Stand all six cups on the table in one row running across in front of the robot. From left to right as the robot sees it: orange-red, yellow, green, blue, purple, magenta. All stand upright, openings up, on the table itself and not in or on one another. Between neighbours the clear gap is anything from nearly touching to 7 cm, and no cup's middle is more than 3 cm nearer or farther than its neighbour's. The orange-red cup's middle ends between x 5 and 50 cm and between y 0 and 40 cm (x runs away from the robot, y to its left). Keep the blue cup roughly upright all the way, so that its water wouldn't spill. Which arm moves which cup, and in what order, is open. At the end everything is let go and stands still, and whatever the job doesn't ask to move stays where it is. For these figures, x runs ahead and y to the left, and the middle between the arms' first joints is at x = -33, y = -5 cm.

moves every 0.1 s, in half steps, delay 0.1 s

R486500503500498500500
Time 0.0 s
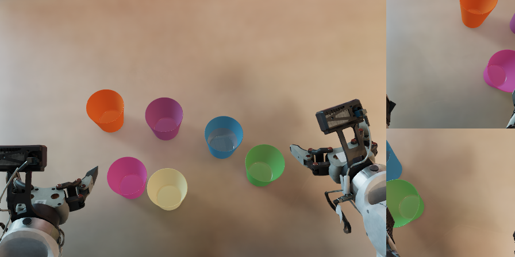C569 R559705331472559576594500535122e594700214 L442699312497556582600499504121e455696189

R471500507500496500500
R433500516498488498500
R404500523496480496500
R380496532494472497500
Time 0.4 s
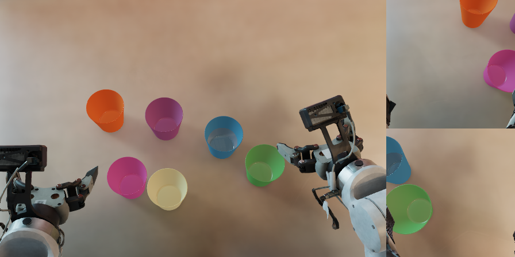C569 R548705334467561573591499542122e591700221 L442699312497556582600499504121e455696189

R371496535494468497500
R367494537494466497500
R367494535493464495500
R369498535495464494494
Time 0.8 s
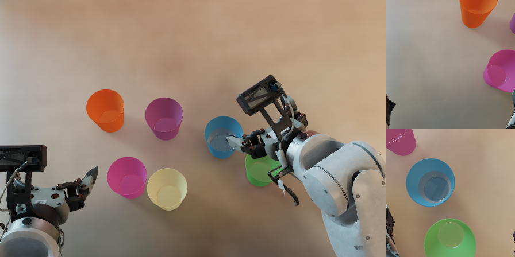C569 R522706340454566559578499563122e582697238 L442699312497556582600499504121e455696189

R369502535493464495494
R373518534493468495491
R375528534496472496494
R400546524496480496491
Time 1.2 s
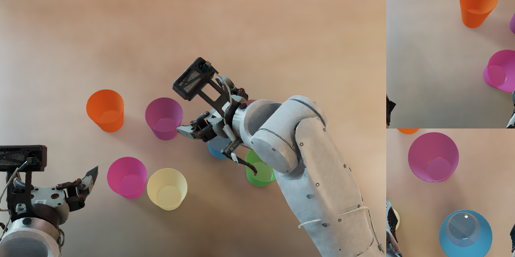C569 R496710347444570544561499579114e572691253 L442699312497556582600499504121e455696189

R427554517498488498493
R461546508498494498495
R482536502
R492514503
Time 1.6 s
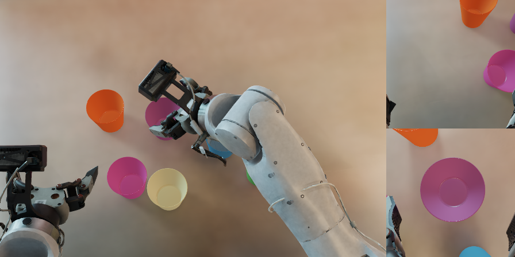C569 R487719349442571541557500582109e567686259 L442699312497556582600499504121e455696189

R498506500
hold
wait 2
R490514503
R485530508
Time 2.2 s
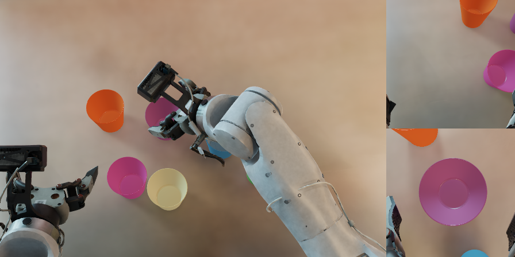C569 R486721350442571541557500582109e566686259 L442699312497556582600499504121e455696189

R488548505
R494556503
R498546498
R498532496
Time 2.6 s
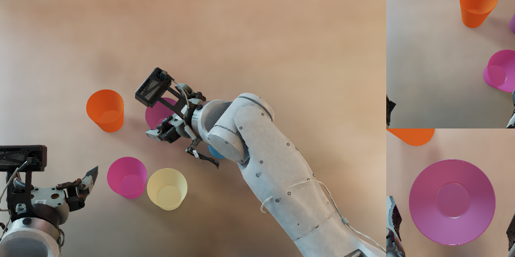C569 R485730351442571540557500582109e565685260 L442699312497556582600499504121e455696189

R498512498500498500460
R500502498500498500460
R500490500500500500463
R500482500500500500474
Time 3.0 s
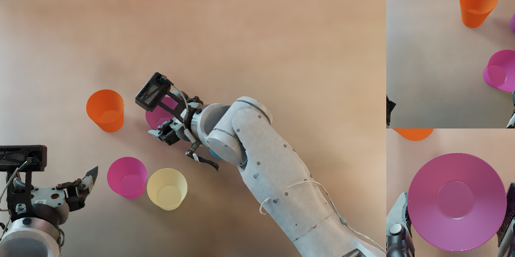C569 R484732350442571540556500583086e565685260 L442699312497556582600499504121e455696189

R498470502500500500474
R500462502500500500474
R498462502
R498470502
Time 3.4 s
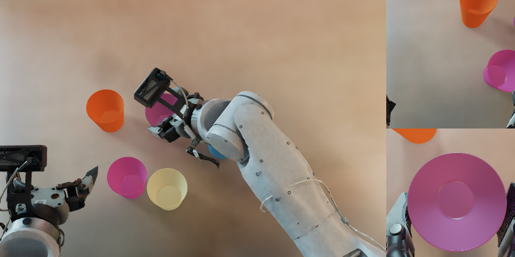C569 R484726350442572540556499583086e565685260 L442699312497556582600499504121e455696189

R498484502
R498492502
hold
hold
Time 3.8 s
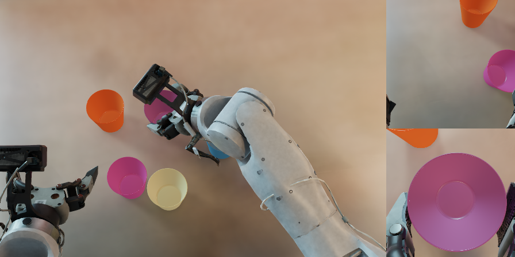C569 R484724350442571540556499583086e565685260 L442699312497556582600499504121e455696189

hold
R502484500
R504468500
R526440501
R548418501
R585424504502498502490
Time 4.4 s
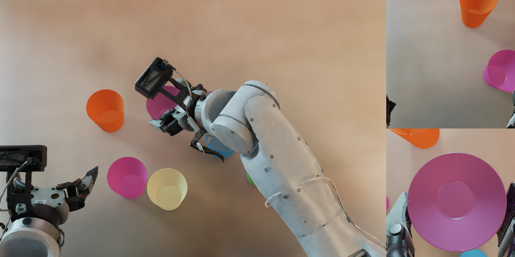C569 R489713350442572539556500583086e568685260 L442699312497556582600499504121e455696189

R611444501
R635476503502498500490
R639494501502496500490
R643506500500496498490
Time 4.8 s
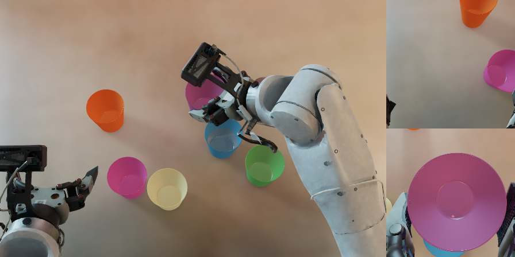C569 R512705349439570537552500585086e580688259 L442699312497556582600499504121e455696189

R641506501500496496490e606498492
R627514502e608492492
R617524503502498496490
R592560499
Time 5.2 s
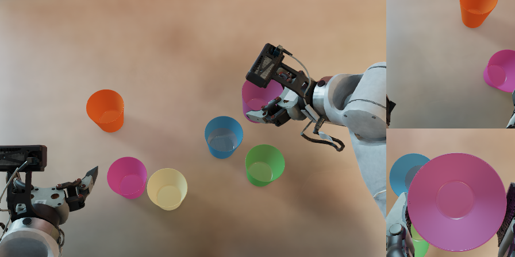C569 R536706349438570535549500587086e597688256 L442699312497556582600499504121e455696189

R580594500
R554608493e544500474
R531600493e537496484
R518578494
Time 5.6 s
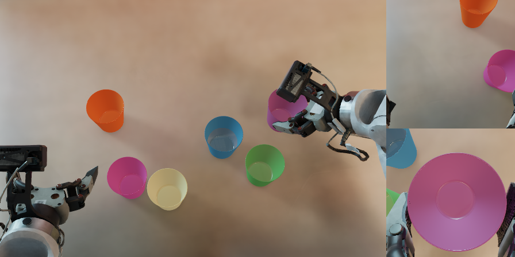C569 R547723350438570536550499587086e605688252 L442699312497556582600499504121e455696189

R509560493
R504536496
R500526496e517492504
R500514496e517490504
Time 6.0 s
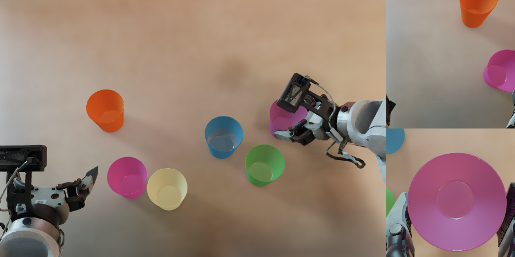C569 R547731349438570535550500587086e606688251 L442699312497556582600499504121e455696189

R506508497
R504502500
hold
hold
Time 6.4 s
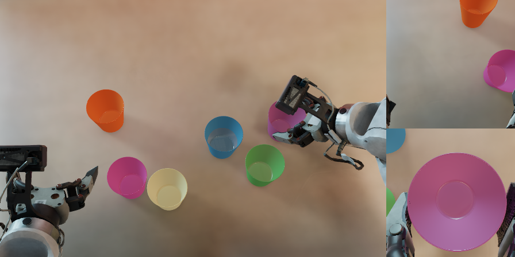C569 R548732349438571535550500587086e608687251 L442699312497556582600499504121e455696190

R502500500500498498520 L505500514
R502500500500500498520 L509500527498500500500
R500482500500500500517 L520504562492502501500
R500466498500500500505e519486506 L529508592488502499500
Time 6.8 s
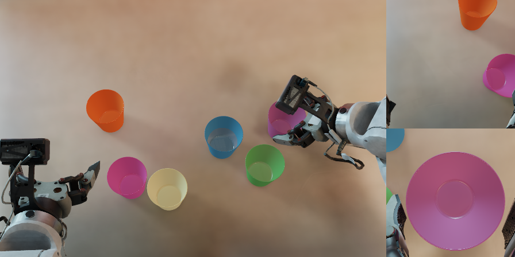C569 R548731349439571535549500587103e609687251 L444700318497559580600500504121e455695198

R502428496500502500500e529482505 L539514615488504499500
R505398491502504498500 L540524621486504501500
R506394477504518500500 L539540615484504502493
R510410461504532500500 L536550607486504499493
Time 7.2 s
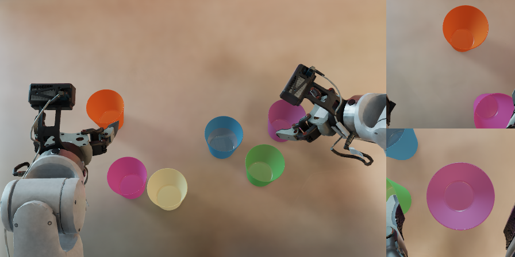C569 R549714347442571540556500583103e613685250 L451706341499567574600500502119e456692219

R508454453502526500500 L526558580492502499489
R504482459502518500500 L517562555494500501492
R504498476500508500500 L511554527496500500494
R499500490 L507536511
